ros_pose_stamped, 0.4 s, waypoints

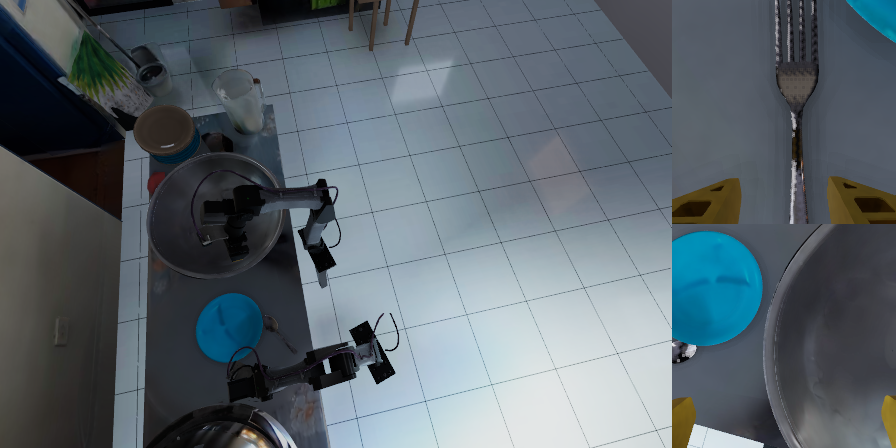R 275 -277 325, 49 0 -87, 0 -100 0, 93. L 416 113 39, 31 -18 -94, -75 -65 -12, 39. Camera 125 181 1302, -18 -34 -93, -88 47 0
right_pose: {position: {x: 0.2749, y: -0.2768, z: 0.3247}, orientation: {x: 0.968, y: -0.001, z: 0.251, w: 0.002}}
right_gripper: {position: 0.0930}
left_pose: {position: {x: 0.4161, y: 0.1133, z: 0.0395}, orientation: {x: 0.892, y: -0.415, z: 0.178, w: 0.016}}
left_gripper: {position: 0.0394}

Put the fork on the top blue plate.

left_pose: {position: {x: 0.4120, y: 0.1130, z: 0.0174}, orientation: {x: 0.893, y: -0.415, z: 0.174, w: 0.016}}
left_gripper: {position: 0.0393}
